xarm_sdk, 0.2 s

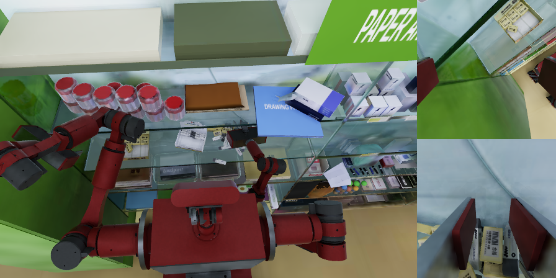R 522 -182 90, 93 19 -32, 17 -98 -9, 29. L 298 454 330, 56 1 -83, -52 -77 -37, 92. Camera -160 4 1051, 53 -3 -85, -6 -100 0
right.set_servo_cartesian([521.5, -181.6, 89.5, -163.8, -70.4, -5.3])
right.set_gripper_position(265)
left.set_servo_cartesian([297.6, 454.4, 330.3, -156.1, -25.0, -44.9])
left.set_gripper_position(847)

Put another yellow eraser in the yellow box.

right.set_servo_cartesian([521.7, -180.7, 85.1, -164.3, -68.9, -4.2])
right.set_gripper_position(313)
left.set_servo_cartesian([297.6, 454.4, 330.2, -156.0, -25.1, -44.9])
